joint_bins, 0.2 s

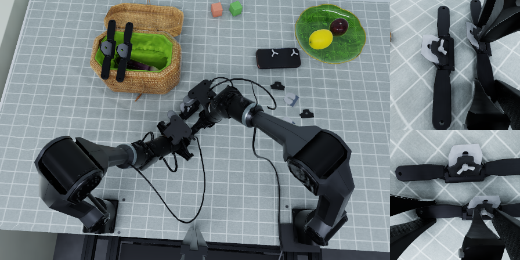R joints 43 117 -77 0 43 -1, 309 0 33, 18 15 -97, 69 -73 2, 22. L joints -41 99 -23 5 -26 -2, 250 65 14, 49 -50 -72, -72 -70 0, 24. Camera -4 32 878, 30 1 -95, 5 -100 0

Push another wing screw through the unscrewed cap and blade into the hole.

128 131 125 128 127 127 42 128 128 128 128 128 128 1
